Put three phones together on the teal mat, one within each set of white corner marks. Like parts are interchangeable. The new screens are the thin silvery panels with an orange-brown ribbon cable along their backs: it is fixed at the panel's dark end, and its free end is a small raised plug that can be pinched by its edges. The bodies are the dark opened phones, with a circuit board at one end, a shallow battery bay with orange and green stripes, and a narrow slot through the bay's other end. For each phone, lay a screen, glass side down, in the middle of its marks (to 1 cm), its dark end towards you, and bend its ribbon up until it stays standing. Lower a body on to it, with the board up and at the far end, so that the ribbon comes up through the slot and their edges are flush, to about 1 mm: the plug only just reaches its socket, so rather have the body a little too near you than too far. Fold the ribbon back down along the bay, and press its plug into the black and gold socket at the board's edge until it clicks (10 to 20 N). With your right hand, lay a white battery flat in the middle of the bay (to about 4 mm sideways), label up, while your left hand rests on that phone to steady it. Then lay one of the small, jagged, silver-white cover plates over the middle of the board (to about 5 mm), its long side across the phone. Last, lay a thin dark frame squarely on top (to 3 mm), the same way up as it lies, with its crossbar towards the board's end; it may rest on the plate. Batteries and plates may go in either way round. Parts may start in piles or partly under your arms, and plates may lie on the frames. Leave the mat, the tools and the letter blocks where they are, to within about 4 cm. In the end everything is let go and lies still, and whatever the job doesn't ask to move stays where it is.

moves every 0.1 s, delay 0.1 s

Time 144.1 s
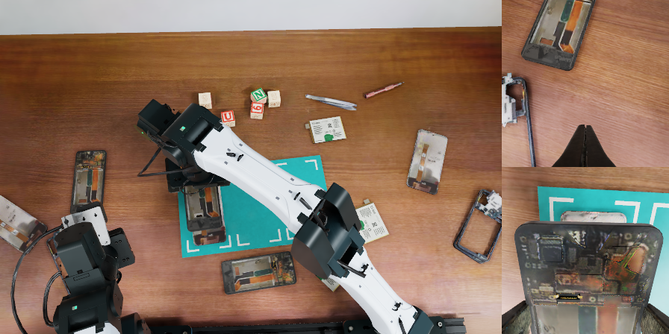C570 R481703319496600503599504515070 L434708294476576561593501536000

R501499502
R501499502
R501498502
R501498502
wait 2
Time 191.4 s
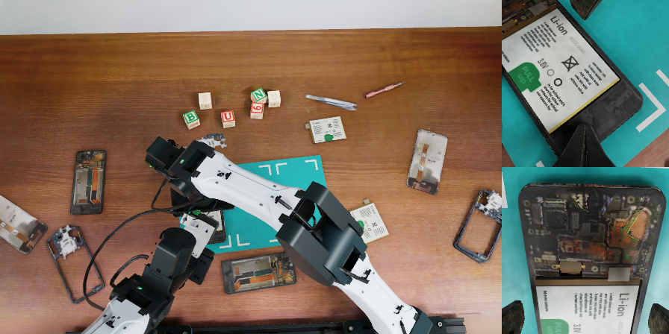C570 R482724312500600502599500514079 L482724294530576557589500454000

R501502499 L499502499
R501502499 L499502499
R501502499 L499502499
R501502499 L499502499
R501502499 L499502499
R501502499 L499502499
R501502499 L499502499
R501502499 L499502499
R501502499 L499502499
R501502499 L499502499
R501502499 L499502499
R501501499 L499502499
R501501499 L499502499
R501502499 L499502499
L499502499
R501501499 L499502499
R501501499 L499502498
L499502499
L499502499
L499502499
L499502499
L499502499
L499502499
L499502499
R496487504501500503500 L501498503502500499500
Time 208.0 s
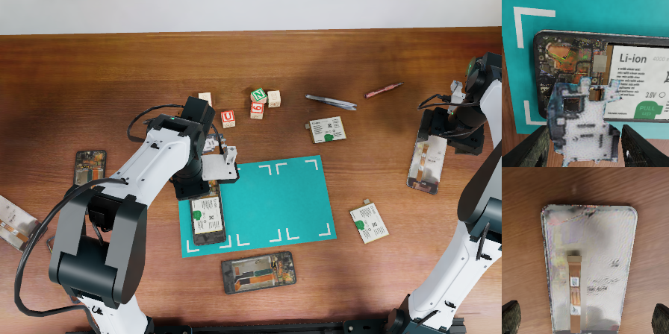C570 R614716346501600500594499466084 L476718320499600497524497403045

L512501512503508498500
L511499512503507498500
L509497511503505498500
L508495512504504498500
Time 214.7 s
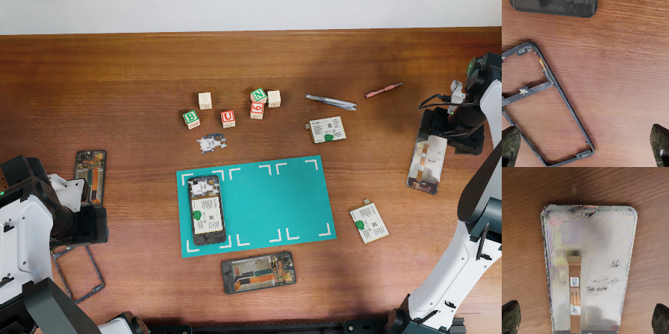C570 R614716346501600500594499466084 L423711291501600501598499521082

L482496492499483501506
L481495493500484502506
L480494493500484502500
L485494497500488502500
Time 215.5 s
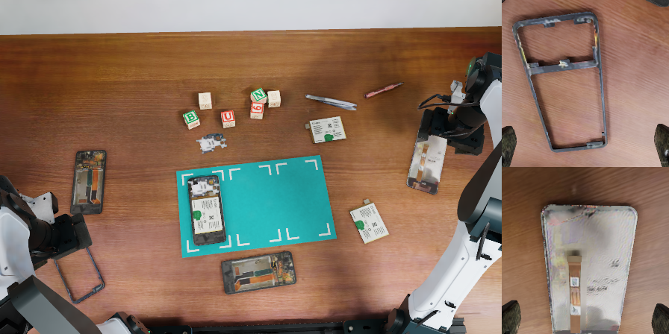C570 R614716346501600500594499466084 L416711285502600500589498545088

L493506497500493502500
L495508496499493502500
L496507496499494501500
L497505496499496501500
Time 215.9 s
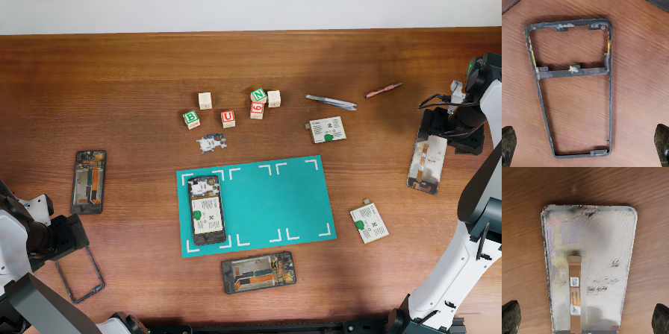C570 R614716346501600500594499466084 L414713285501600501587499549088

L497503497499497501500
L498502498499497501500
L498501499
L498501499
L498501499
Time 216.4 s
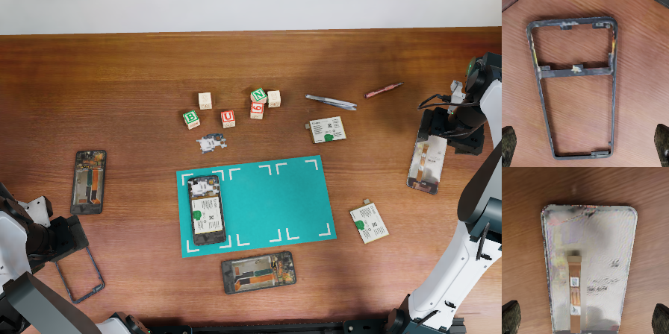C570 R614716346501600500594499466084 L413713284501600501586499551088

L498501499
L499501498
L499501498
hold
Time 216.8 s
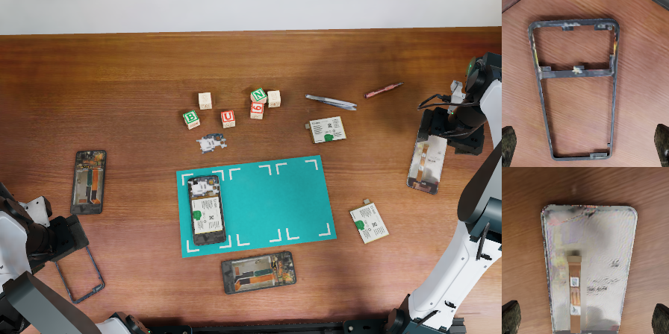C570 R614716346501600500594499466084 L413714284501600501585499552088

hold
hold
L498508500
L497516501
L498521500
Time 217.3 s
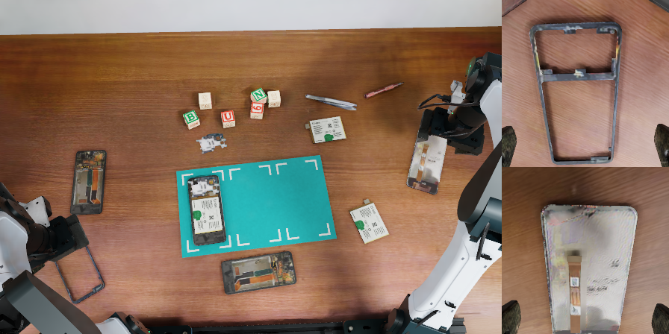C570 R614716346501600500594499466084 L413714285500600501585499553088

L499521498498499500500
L499514498
L500511499
L499510500
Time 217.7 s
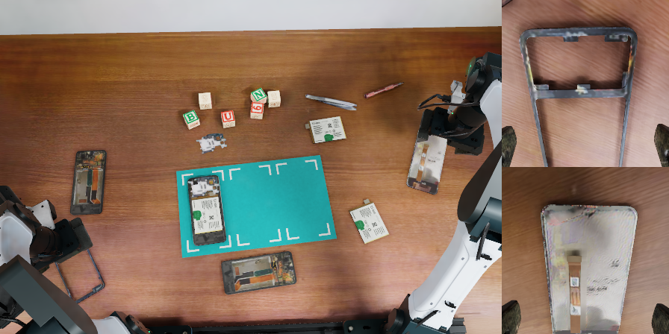C570 R614716346501600500594499466084 L412722285500600500585500553088

L499510500
L500509499
L500506499
L500506499
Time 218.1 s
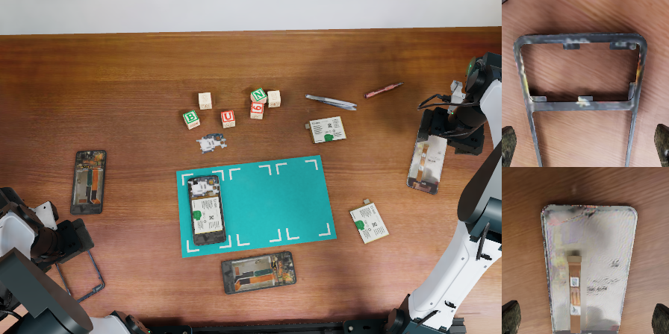C570 R614716346501600500594499466084 L412725285499600500584500554088

L500507500
L500508500
L500506499
L500503499
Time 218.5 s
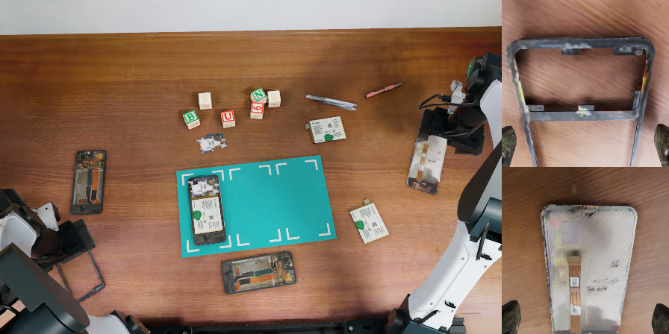C570 R614716346501600500594499466084 L411727285499600500584500554088

hold
hold
hold
L500500500500500500478
L500500500500500500478
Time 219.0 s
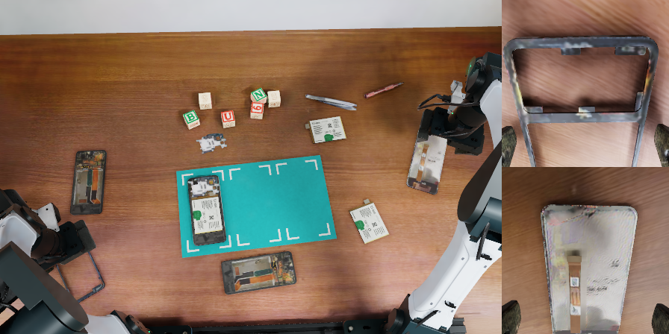C570 R614716346501600500594499466084 L412727285500600500584500554082

L500500500500500500489
L500500500500500500494
L500500500500500500494
L500500500500500500494
L500500500500500500504
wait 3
L493485508504500503500
L486470515507500507500
L500456517506502505500
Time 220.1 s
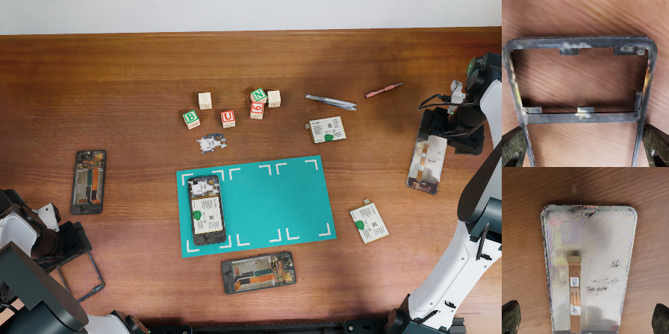C570 R614716346501600500594499466084 L411727285499600500584500554073

L515447519505505503500
L529462519503506501500
L535481519502506501500
L539493515500504499500
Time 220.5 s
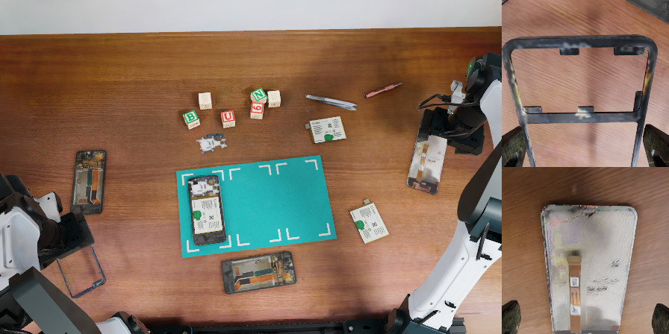C570 R614716346501600500594499466084 L417716288499600501587501549073

L531496508499502499500
L531495510500501499500
L533492516502503500500
L538489521503504501500
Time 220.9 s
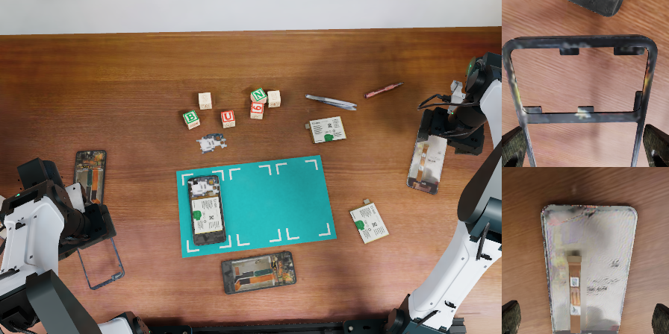C570 R614716346501600500594499466084 L428716292500600500590500543073

L529489517504502501500
L529492516502501501500
L533494516501502500500
L540497518499504500500
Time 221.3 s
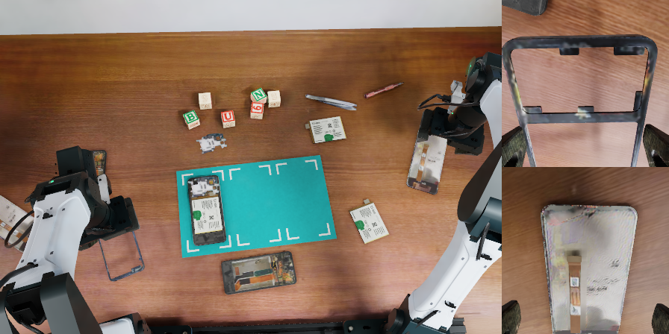C570 R614716346501600500594499466084 L439716296500600499593500538073

L528497515
L528494516501501500500
L532491519503502500500
L540490522503505500500
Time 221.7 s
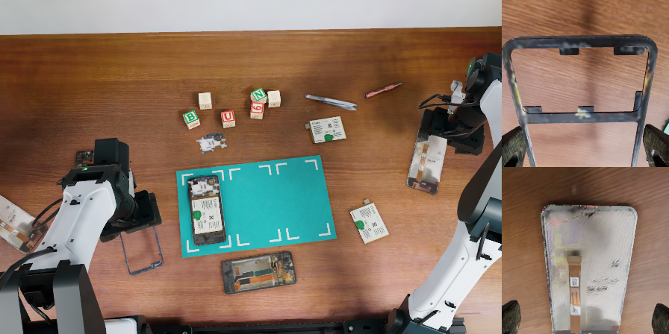C570 R614716346501600500594499466084 L449717299500600497594501533073

L529491517502503500500
L530492517502502500500
L534492518502503499500
L542491521503505499500
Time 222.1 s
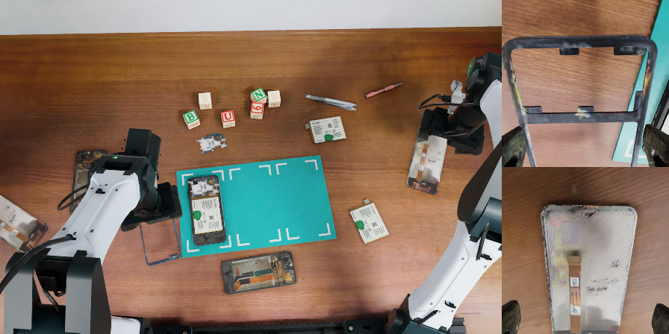C570 R614716346501600500594499466084 L459716304499600498596501527073

L530491516502503499500
L531492516502502499500
L531493516502503499500
L535493517502504499500
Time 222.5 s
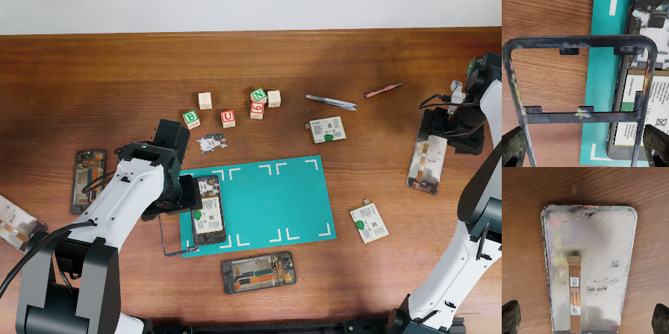C570 R614716346501600500594499466084 L469716308499600498598501522073

L530492515502503499500
L523492512
L518496509501501499500
L516500508501502499500
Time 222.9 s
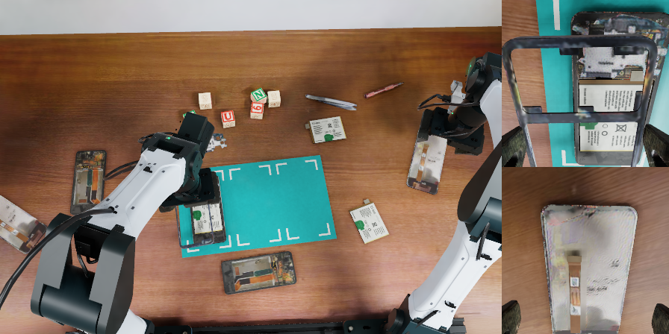C570 R614716346501600500594499466084 L476715312500600499598501519073

L515502507
L515501507
L515499509503502499500
L515499510503502498500
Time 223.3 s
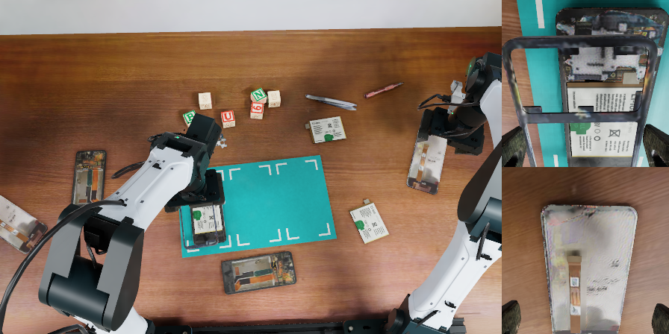C570 R614716346501600500594499466084 L479718312499600497598502517073

L515499510503502498500
L513498509502501499500
L512496508
L510494507503501498500
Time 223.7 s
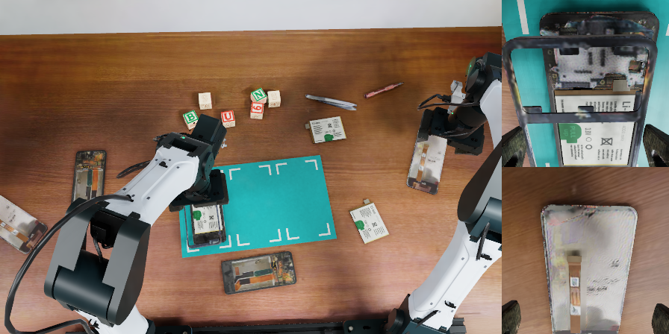C570 R614716346501600500594499466084 L480720313499600497599502517073

L509494507503501498500
L509494506503501499500
L508494505
L507494505
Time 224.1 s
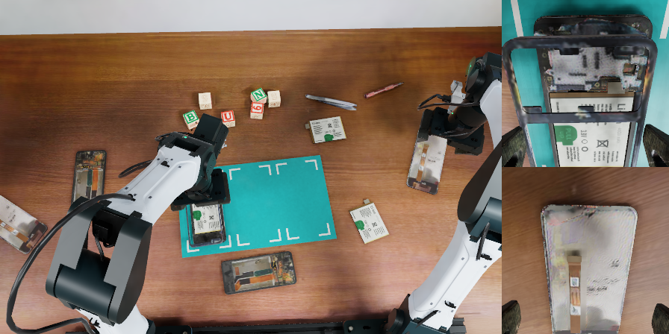C570 R614716346501600500594499466084 L481720313499600498599501516073

L504496504
L502497502
L501498501
hold
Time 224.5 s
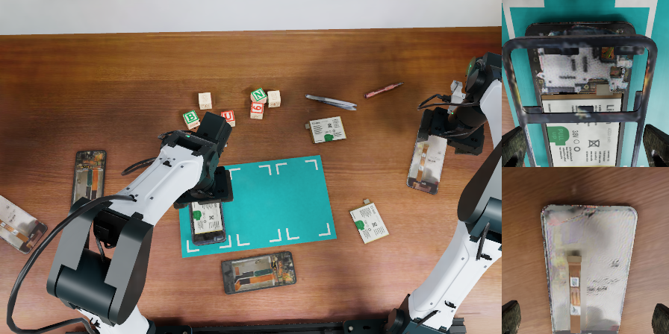C570 R614716346501600500594499466084 L483719314500600500599500516073

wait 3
L499503502
L499506503
L498509503
L497511502
L496514499
L495516498497500501500
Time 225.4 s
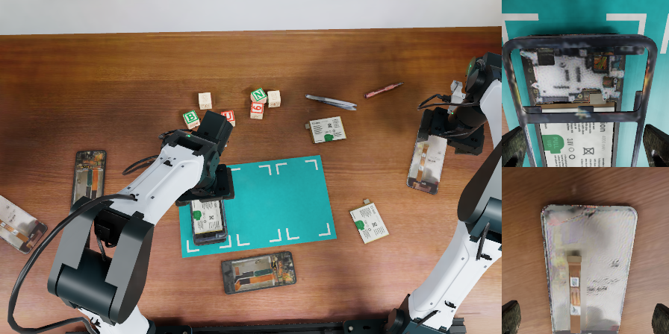C570 R614716346501600500594499466084 L484719316501600502599499516073

L495516496497500501500
L494514495496500502500
L494512493496500502500
L493510493496500502500
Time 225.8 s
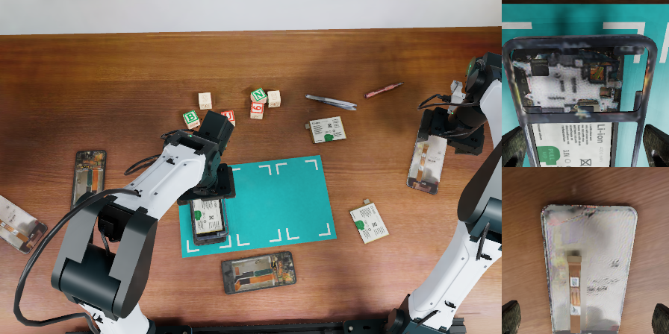C570 R614716346501600500594499466084 L484721317501600503599499516073

L493509494497500501500
L493509494497500501500
L494509493497500502500
L495509493497501501500
L495507494
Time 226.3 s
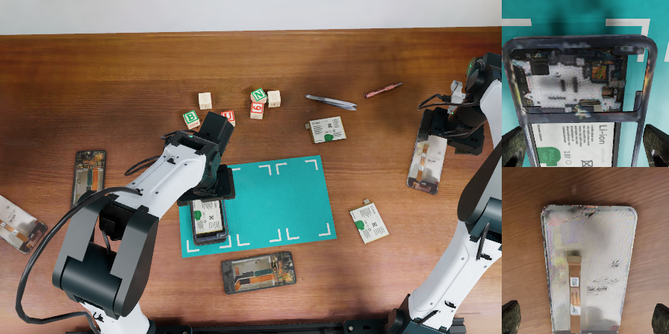C570 R614716346501600500594499466084 L484722317500600501599499516073

L497504497
L498501500
hold
hold
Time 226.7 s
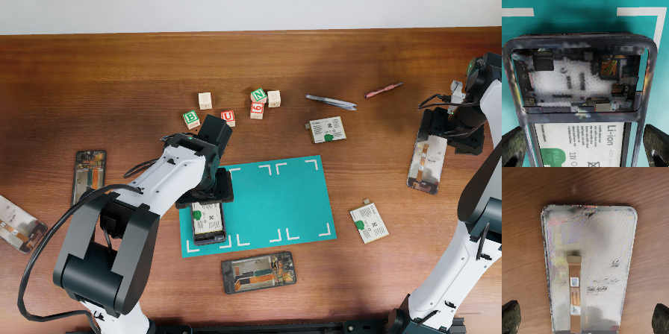C570 R614716346501600500594499466084 L483723316500600500599500515073

hold
hold
hold
R499514497499500500500 L500500500500500500519
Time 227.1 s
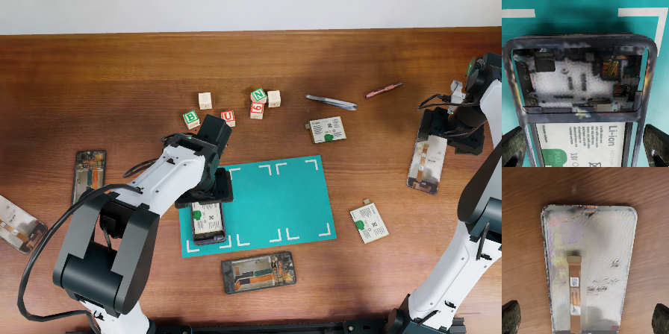C570 R614716346501600500594499466084 L483723316500600500599500515073

R497529493498500501500 L500500500500500500519
R496529489496500502500 L500500500500500500511
R497525492496500502500 L504487506503500499500
R500520500499500500500 L507474513507500497500
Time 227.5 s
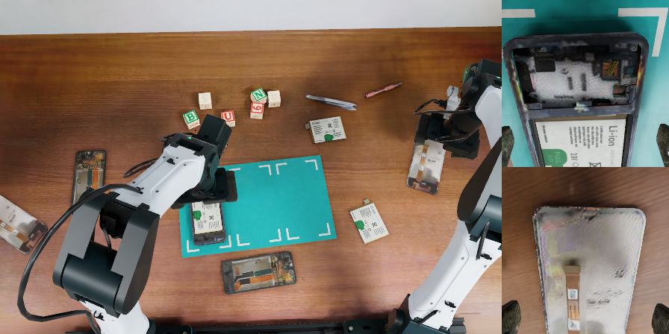C570 R614721346501600501594499466084 L483723316500600500599500515091

R501517502 L509469516508500497500
R499517497 L494468517507500497500
R498517495 L478470515505500499500
R498515496 L466475512503501500500
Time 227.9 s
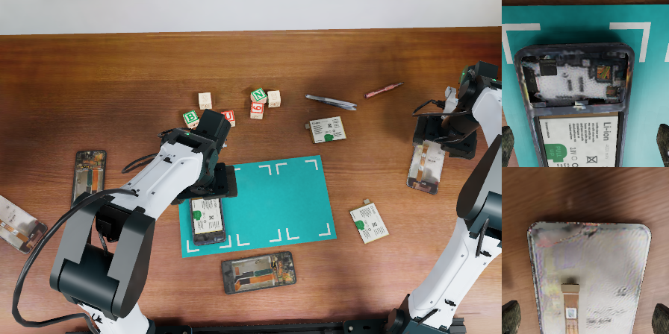C570 R614724347501600502594499466084 L481720317500600501599499516091

R497514494 L463480513503503500500
R497512494 L463482513503505500500
R497511494 L462484513502505500500
R497511495 L475484512503505499500
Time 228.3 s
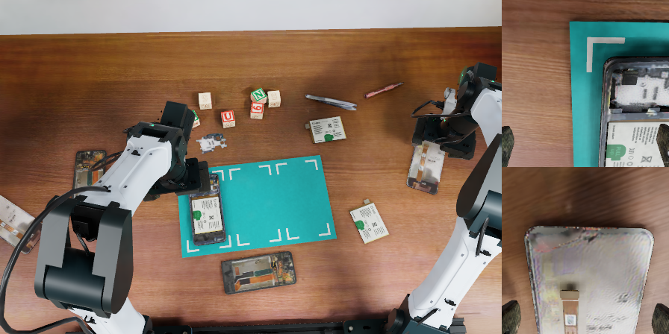C570 R614725347501600503594499466084 L469718318499600498598501517091

R497511495 L475487514503506499500
R498509495 L470490513502506499500
R498505497 L463493514501505499500
L475495511500505499500
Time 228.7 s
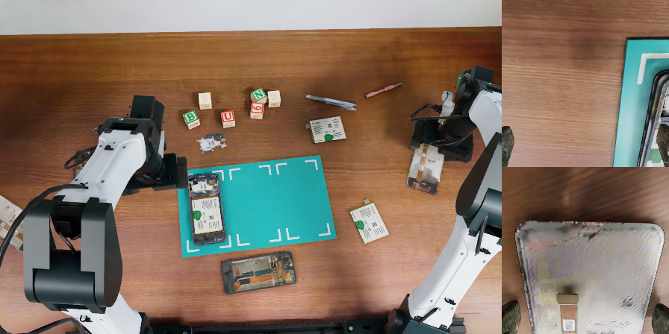C570 R614727346501600500594500466084 L458717320499600498599501515091

L476493512501505499500
L472489514502505499500
L463487517503505499500
L474489513503504499500
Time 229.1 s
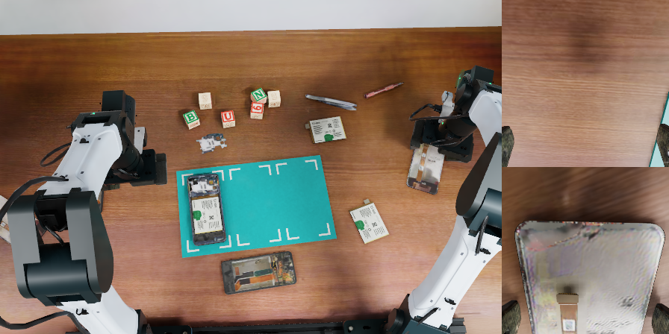C570 R614727346501600500594500466084 L445716323500600497599501513091

L475490513503505500500
L471489514502505500500
L463488516503505500500
L472490513503504500500
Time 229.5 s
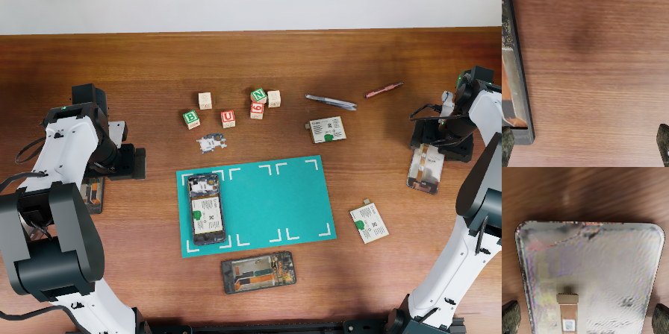C570 R614727346501600500594500466084 L435715325500600498599500512091

L474490512502505499500
L475491513502505499500
L473491515502504500500
L475491512502503500500
